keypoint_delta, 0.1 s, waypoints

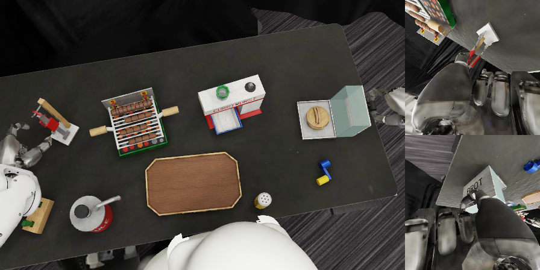R 494 972 390, -19 95 24, 4 26 -97, 25, tips -41 -85 199, -38 -118 200, -17 -80 100, 3 -81 93, 21 -87 83. L -451 945 292, 30 77 57, -88 0 47, 58, tips -41 70 201, -41 141 201, -12 80 100, 8 81 93, 26 87 83. Camera 1070, 0 95 30, 100 0 0

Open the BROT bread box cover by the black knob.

R499501500501506476499494523t500500500i500500500 L499500500506499498498499501t500500500i500500500
